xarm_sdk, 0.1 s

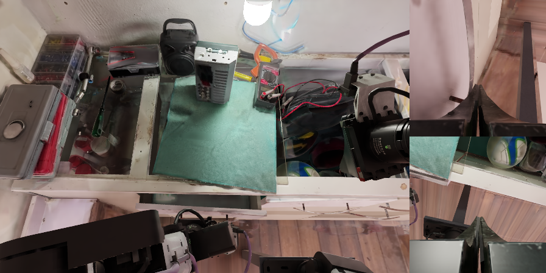R 200 -260 173, 32 9 -94, 27 -96 -1, 0. L 110 48 -116, 30 -11 -95, -95 -1 -30, 0. Camera 77 -7 568, 41 1 -91, 1 -100 0
right.set_servo_cartesian([200.1, -260.3, 173.0, -179.7, -19.7, 15.3])
right.set_gripper_position(0)
left.set_servo_cartesian([109.9, 47.8, -116.1, -162.1, -6.3, -91.3])
left.set_gripper_position(0)

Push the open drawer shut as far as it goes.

right.set_servo_cartesian([200.3, -260.2, 173.1, -179.7, -19.7, 15.3])
left.set_servo_cartesian([135.6, 25.8, -112.5, -160.1, -10.1, -93.8])
